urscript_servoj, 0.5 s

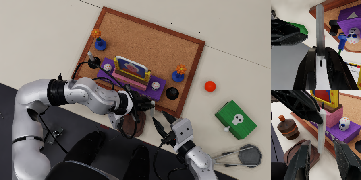R joints -5 -64 12 -30 61 20 24, 252 -82 116, 49 81 -31, 81 -56 -19, 31. L joints -68 45 -52 -17 57 -42 -41, 275 -41 133, 34 -64 -69, 60 71 -36, 11. Camera 147 -46 849, 21 8 -97, 37 -93 0
servoj([-0.0879, -1.1179, 0.2063, -0.5255, 1.0676, 0.3529, 0.4229]) # right
rq_move(158) # right
servoj([-1.1948, 0.7839, -0.9067, -0.2895, 0.9930, -0.7292, -0.7217]) # left
rq_move(219) # left

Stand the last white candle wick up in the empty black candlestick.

servoj([-0.1837, -1.0306, 0.3073, -0.4941, 1.0149, 0.3912, 0.3625]) # right
rq_move(157) # right
rq_move(233) # left
